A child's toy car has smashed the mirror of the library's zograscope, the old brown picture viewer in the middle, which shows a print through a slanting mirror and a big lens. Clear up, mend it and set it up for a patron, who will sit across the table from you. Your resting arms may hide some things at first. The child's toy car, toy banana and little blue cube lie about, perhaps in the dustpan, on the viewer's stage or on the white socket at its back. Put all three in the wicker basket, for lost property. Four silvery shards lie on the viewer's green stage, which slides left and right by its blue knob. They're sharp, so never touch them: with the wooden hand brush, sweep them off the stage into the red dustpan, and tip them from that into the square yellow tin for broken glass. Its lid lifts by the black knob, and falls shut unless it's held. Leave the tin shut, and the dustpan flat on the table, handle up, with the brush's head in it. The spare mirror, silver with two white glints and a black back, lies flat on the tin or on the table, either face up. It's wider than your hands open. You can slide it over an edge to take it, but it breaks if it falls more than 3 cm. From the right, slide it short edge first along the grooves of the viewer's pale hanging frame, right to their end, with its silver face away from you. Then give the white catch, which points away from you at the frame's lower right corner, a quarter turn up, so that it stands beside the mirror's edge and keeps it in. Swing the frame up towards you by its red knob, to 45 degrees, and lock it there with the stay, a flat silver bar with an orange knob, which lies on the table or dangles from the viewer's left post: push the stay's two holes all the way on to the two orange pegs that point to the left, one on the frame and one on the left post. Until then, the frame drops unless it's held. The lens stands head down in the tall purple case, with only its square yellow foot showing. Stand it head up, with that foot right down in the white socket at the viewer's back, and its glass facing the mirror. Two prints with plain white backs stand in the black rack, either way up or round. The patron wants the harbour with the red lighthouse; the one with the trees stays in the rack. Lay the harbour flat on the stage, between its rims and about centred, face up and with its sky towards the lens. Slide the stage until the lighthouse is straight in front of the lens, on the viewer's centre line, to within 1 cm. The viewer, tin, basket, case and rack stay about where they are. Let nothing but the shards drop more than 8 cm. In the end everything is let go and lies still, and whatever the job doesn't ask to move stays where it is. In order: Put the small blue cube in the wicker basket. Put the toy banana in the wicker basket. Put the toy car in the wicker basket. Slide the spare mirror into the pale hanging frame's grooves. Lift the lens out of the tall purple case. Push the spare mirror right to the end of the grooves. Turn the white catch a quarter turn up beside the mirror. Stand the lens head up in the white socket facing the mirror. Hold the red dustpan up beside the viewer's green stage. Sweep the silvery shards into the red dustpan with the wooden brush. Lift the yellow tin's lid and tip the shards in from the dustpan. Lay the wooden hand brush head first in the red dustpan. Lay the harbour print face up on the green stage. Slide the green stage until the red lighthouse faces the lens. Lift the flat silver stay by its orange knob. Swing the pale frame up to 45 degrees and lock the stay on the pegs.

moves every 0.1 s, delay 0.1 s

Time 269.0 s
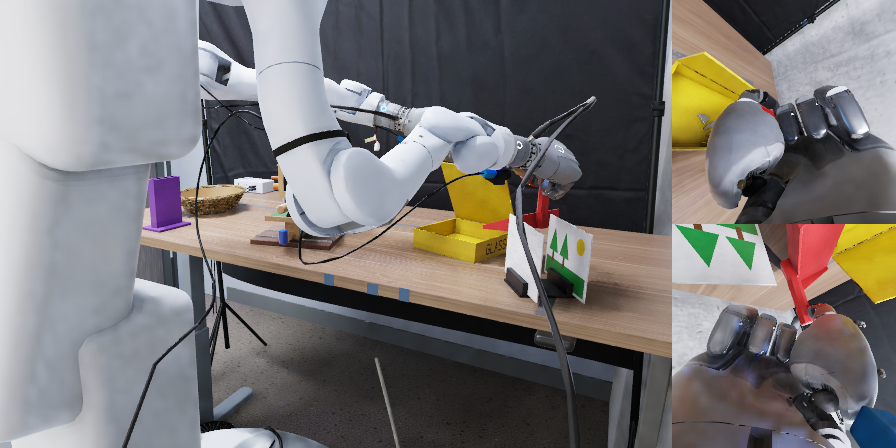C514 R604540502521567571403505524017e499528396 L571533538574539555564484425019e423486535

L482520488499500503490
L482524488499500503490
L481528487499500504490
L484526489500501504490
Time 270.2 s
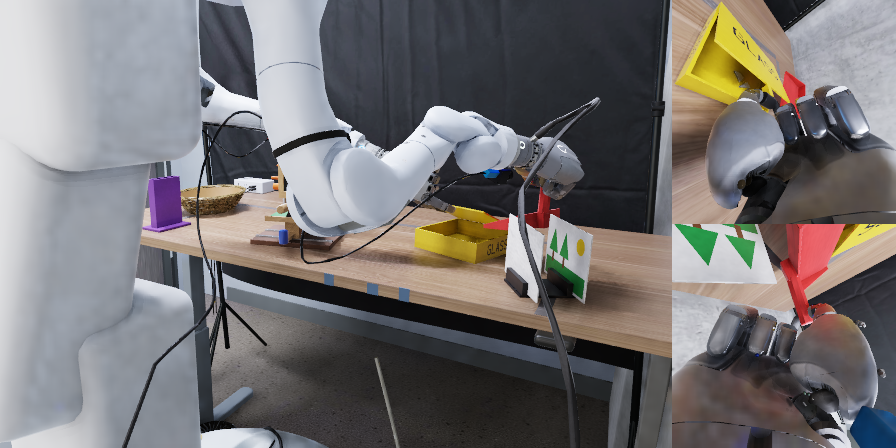C514 R604540502521567571403505524017e499528396 L557558525571547552564488424019e415496533

L493533499500499504490
L495522501
L496518502500499502490
L496518503
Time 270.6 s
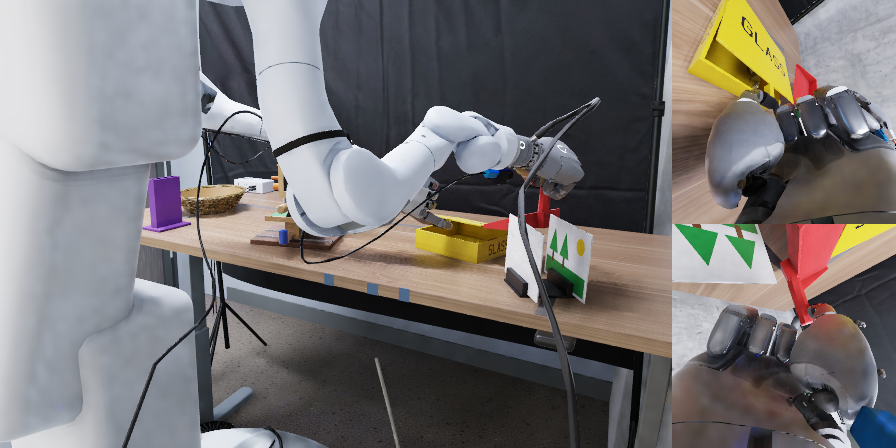C514 R604540502521567571403505524017e499528396 L555566523570550552564489424019e416498531

L496519504500500502490
L497516504
L497514504501499502490
L497513504
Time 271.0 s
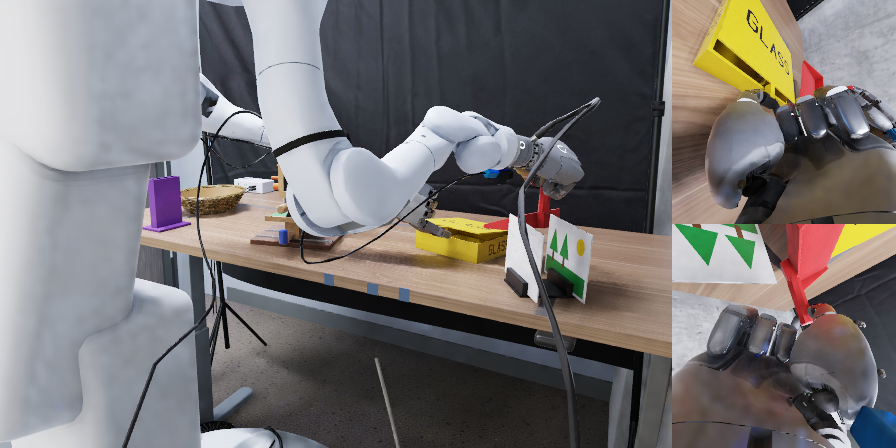C514 R604540502521567571403505524017e499528396 L555571523569551551564489424019e417499529

L497512504501499502490
L497512504
L497512505
L497509505
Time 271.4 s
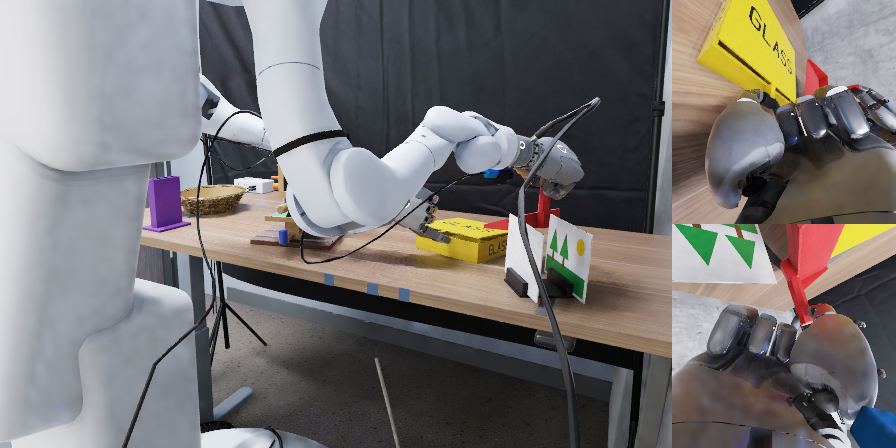C514 R604540502521567571403505524017e499528396 L555574523569552551564490424019e418500528

L497506505
L497505505
L497505505
L497505505
L497504504
L498504504
L498503504
L498503503
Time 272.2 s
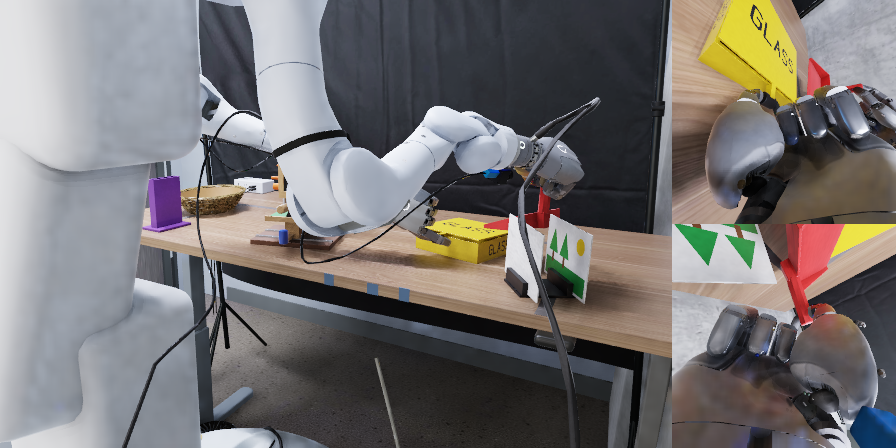C514 R604540502521567571403505524017e499528396 L555575523569552551564490424019e418501527

L498502503
L498502503
L499501502
hold
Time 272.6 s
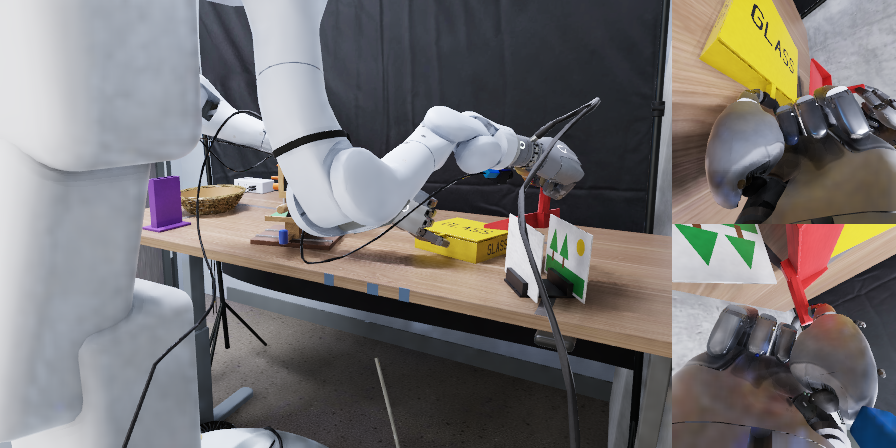C514 R604540502521567571403505524017e499528396 L554576523568552552564491424019e418501527

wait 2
R489501504504501498490 L500499500500500500531
R479502508509503497490 L500499500500500500531
R470504517511501497490 L495495496499500501522
R469501523511499497490 L491489487
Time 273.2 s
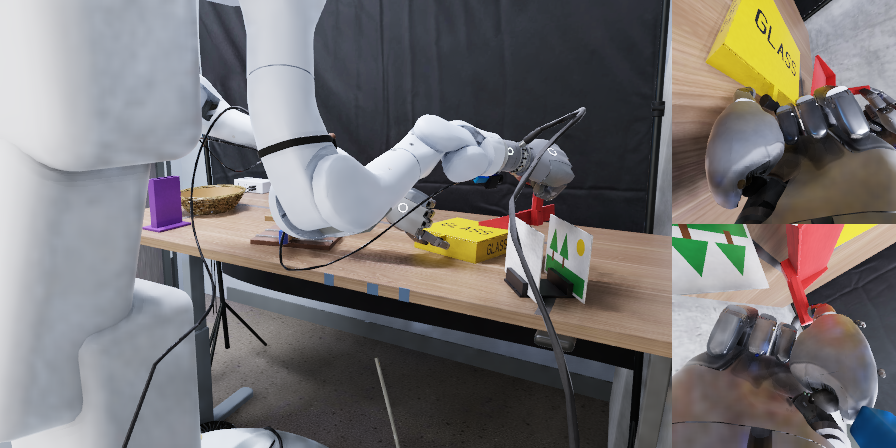C514 R600539504525560576404506526017e493529397 L553577525567552553566492425042e417501528

R471500523510499498490 L489486485
R470501522508498499490 L485485485499499502500
R469500522507496499490 L481484485498497504500
R468499522506495499490 L480481484497496505500
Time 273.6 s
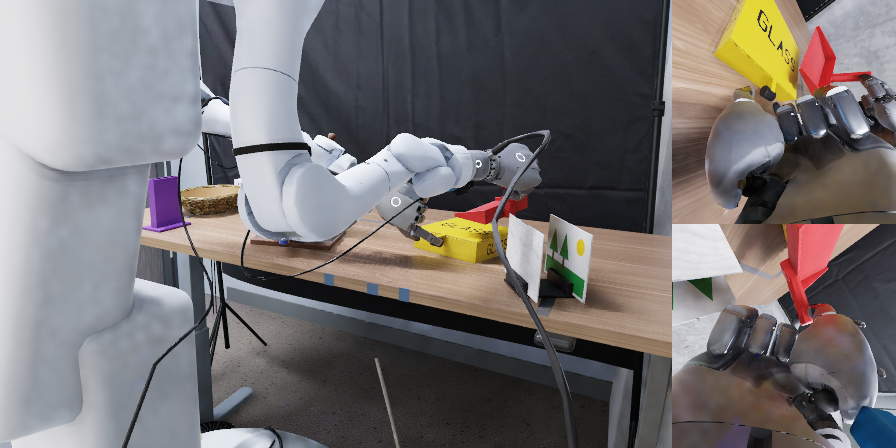C514 R589538513525548584403506525017e484531400 L548573521564555554568494427044e412500532

R478501514503496499490 L488484489498498503500
R474503510502495500490 L485484492498497504500
R469504508502494500490 L478484495497494506500
R461504509502493500490 L474481494497494507500
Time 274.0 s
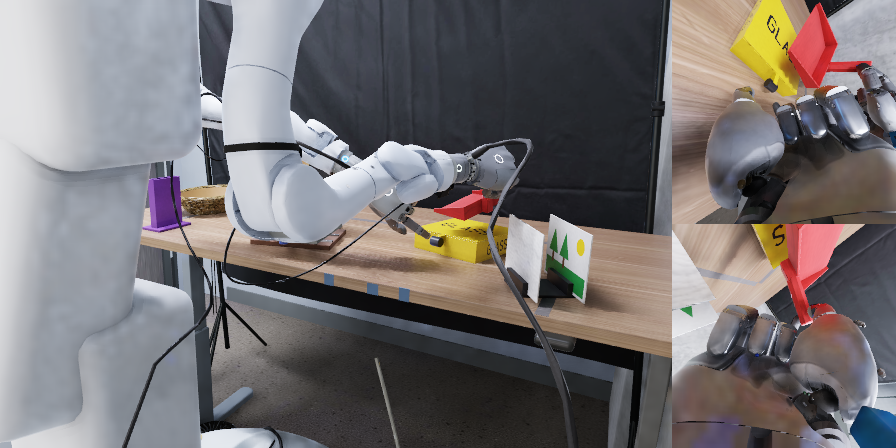C514 R578537519519543588402506519017e481531399 L540569519555561557573497432044e407498535

R473503505501496500490 L484485494498497504500
R473506501500495500490 L483486497497496504500
R468508498499494500490 L476486499496494506500
R462511496498493500490 L472484500497494507500
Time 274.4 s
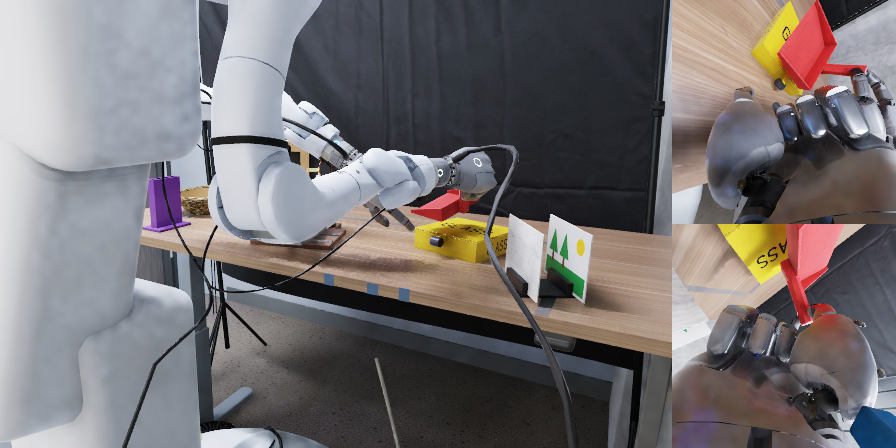C514 R567539521513542590401506511017e477529394 L530565518544568558579502438044e402496538

R473508497498495500490 L483486499498496504500
R475509494498495501490 L482487500498496504500
R470511492497494501490 L475487501496494506500
R464515490496492501490 L471485503496493507500
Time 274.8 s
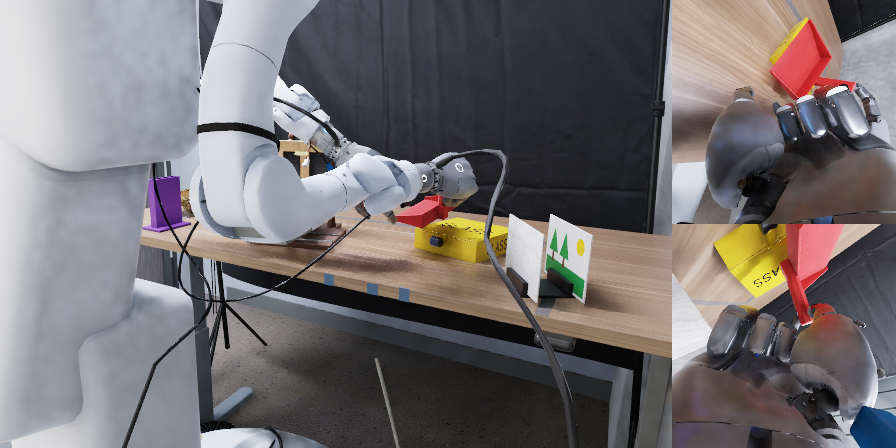C514 R556542519505544590400505504017e474527388 L520561520532574559583507445044e398494540

R474512493497494501490 L482487503498496504500
R476513491496495502490 L482488502498496504500
R472516489495493502490 L474488502497494505500
R467519486493492503490 L470486504497493506500
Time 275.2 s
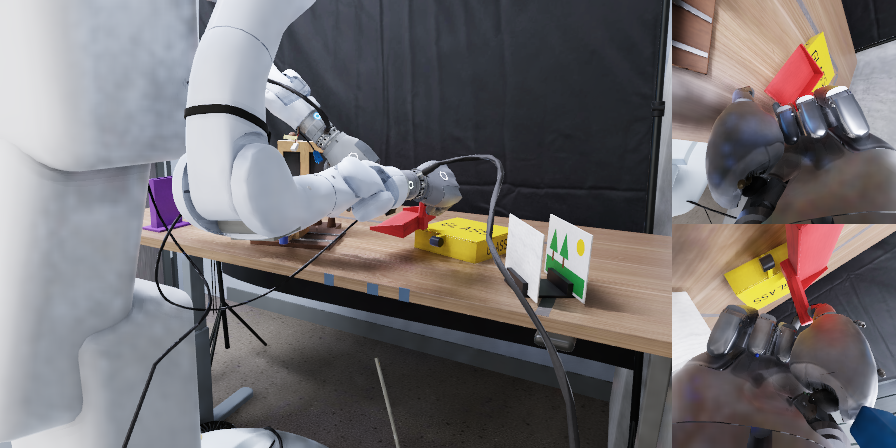C514 R545547516497548588400503495017e472523381 L510557521520579558587513452044e394492542

R478515489495495502490 L481489503497495504500
R483515492494494503490 L481489503497496504500
R484519492491493503490 L473488503497494505500
R484521490490492504490 L468486506497493506500
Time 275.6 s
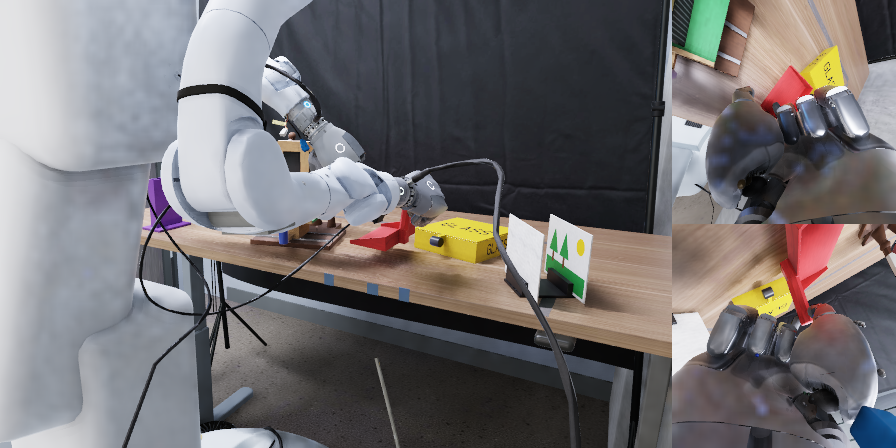C514 R536554512487555583401498486017e472520375 L499554523508582556590519460044e388489544

R490517493494495502490 L467487505496493506500
R497514496497498501490 L468488506496493506500
R500514498 L471490506497493505500
R500510500 L482492504498495503500
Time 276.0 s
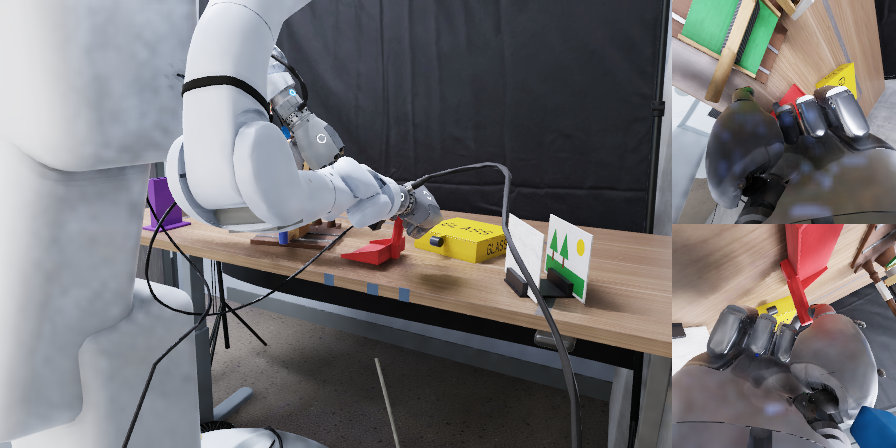C514 R533560510480560577402493480017e474518372 L485550526494585552591526468044e381486545

R500504500 L486497503498497502500
L487500502497497501500
L487501503497497501500
L490502501497498501500
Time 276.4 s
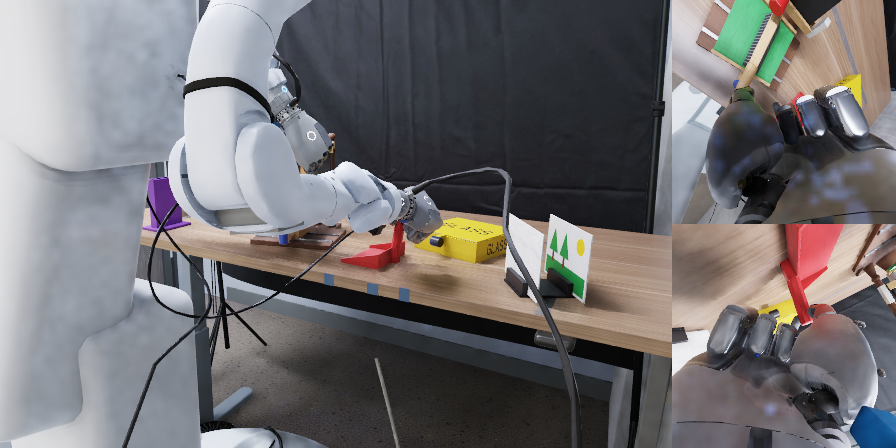C514 R533562510480561577402493480017e474519373 L478550529488586550592529473044e377484545

L492501499498499501500
L494501499498499501500
L494501498
L494501499498499501500
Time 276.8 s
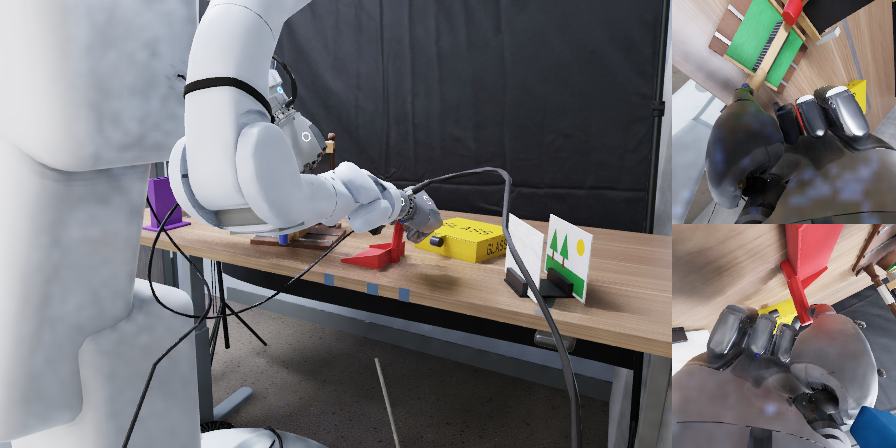C514 R533562510480561577402493480017e474519373 L475551530485587548592530475044e374483545

L494501498
L496501499498499500500
L499500498
L501499496
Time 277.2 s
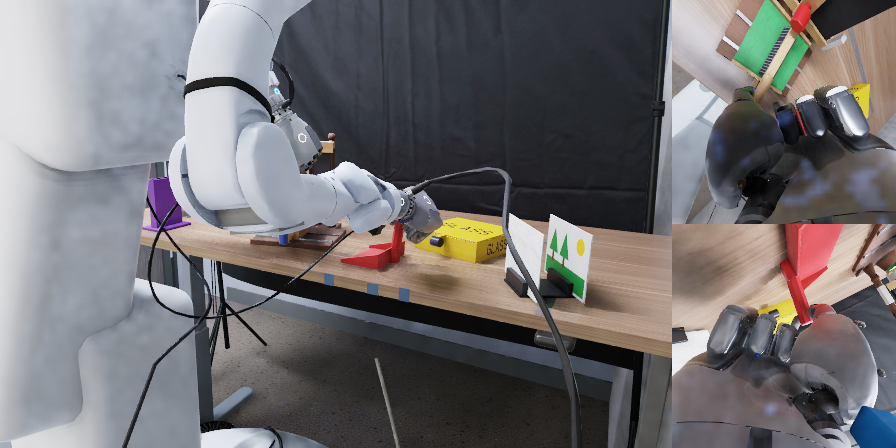C514 R533562510480561577402493480017e474518373 L472551531483587546592531476044e372482545

L502499496
L502499496
L502499496
L502499496
L502499496
L501499497
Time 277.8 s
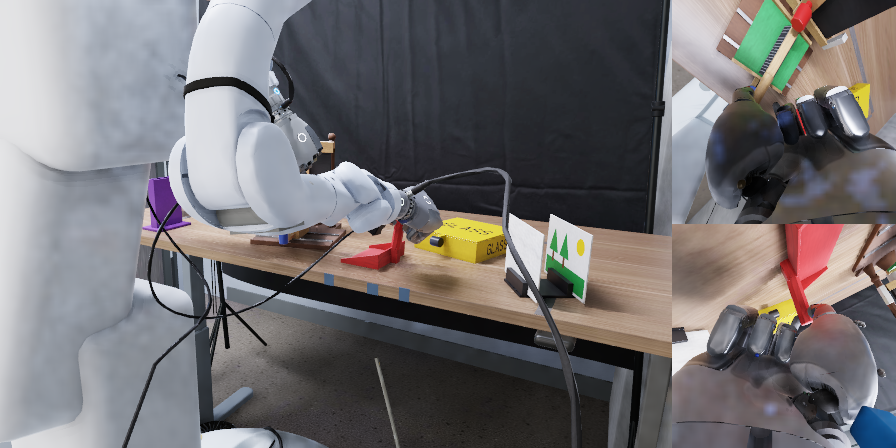C514 R533562510480561577402493480017e474518373 L472551531483587546592530476044e372482545

L501500498
hold
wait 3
R500500500500500500531 L498508505
R500500500500500500531 L495516509
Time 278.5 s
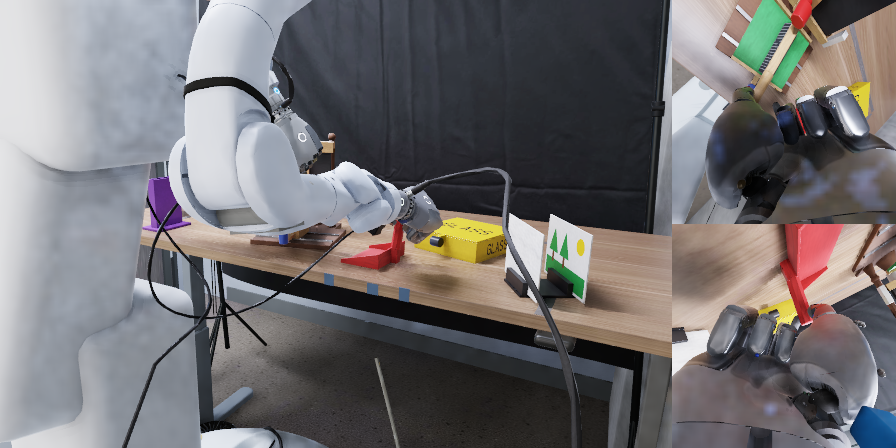C514 R533562510480561577402493480017e474518373 L473551530484588545592530475044e371483544

R500500500500500500523 L492519510
R500500500500500500505 L493517507
R503493491 L495514506
R505485481 L495514506
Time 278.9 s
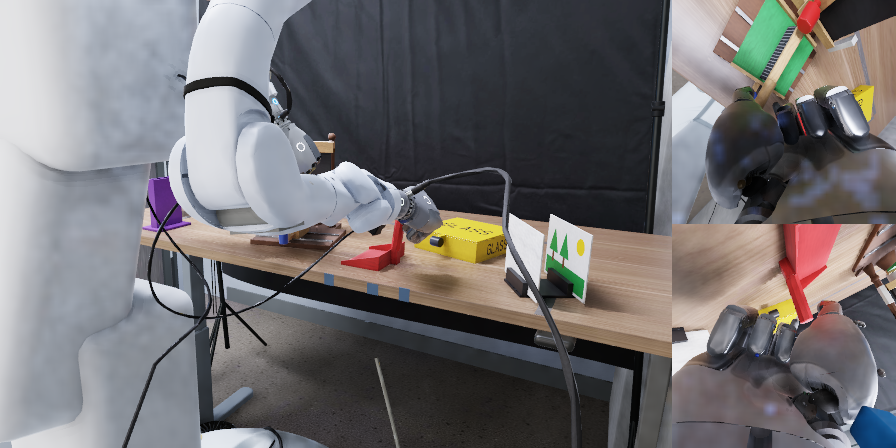C514 R533562510480560577402493480042e474518372 L472557533484588546592529475044e370484543

R512482473494502499500 L496509504
R516483470488503498500 L496505501
R513485479490503498500 L498502500
R517487482491503498495 L498501500500499501460
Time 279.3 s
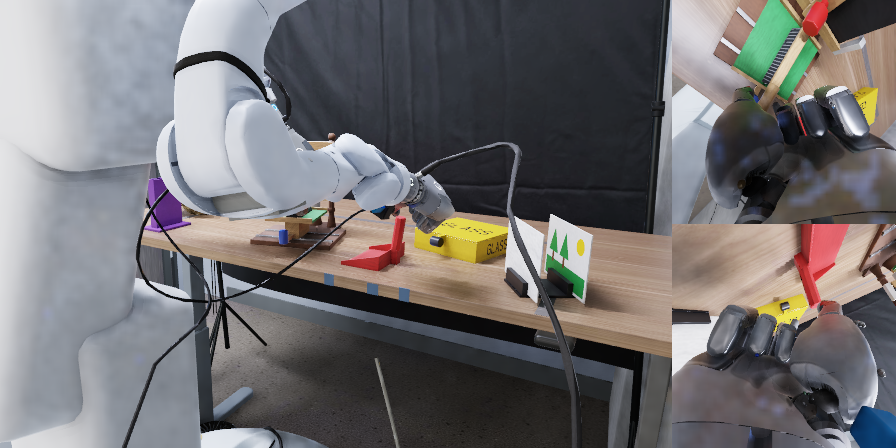C514 R537556500483568572402493483042e474514366 L471559535484588545592530475044e369485543

R522490480488504498495 L499501500501499501460
R525489480489504497500 L499501499500500500482
R526487483491504497500 L500500499500500500487
R530490481490504497500 L499500500500500500487
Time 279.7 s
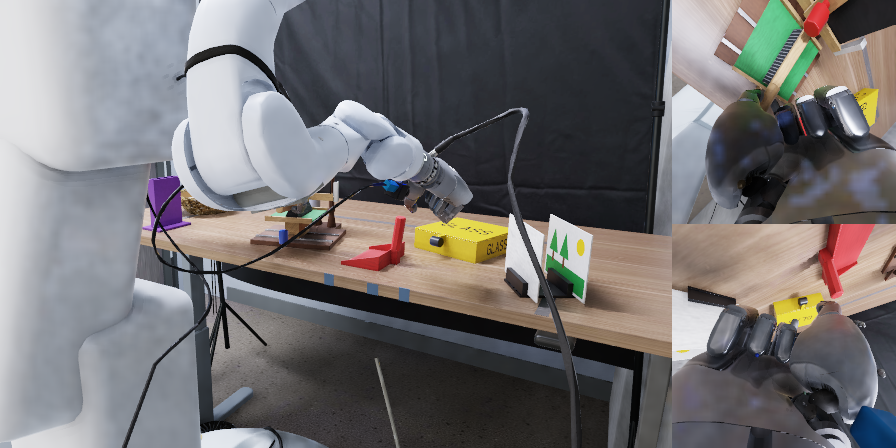C514 R545552493488578561401493489040e479513365 L471560535483587546592530476016e369485543

R533489481489505497500 L499500500500500500487
R522491490493503498500
R522491492495502498495
R527494486493503498495
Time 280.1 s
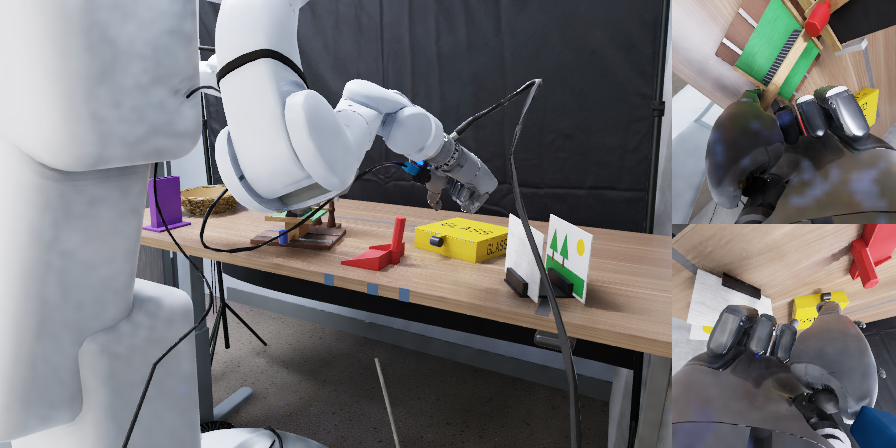C514 R555550486493586551400495494039e488513366 L470560534483587545592530476016e369485543

R536491481491505497500
R524494488494504498500
R525494489494503498500
R529497485493504499500
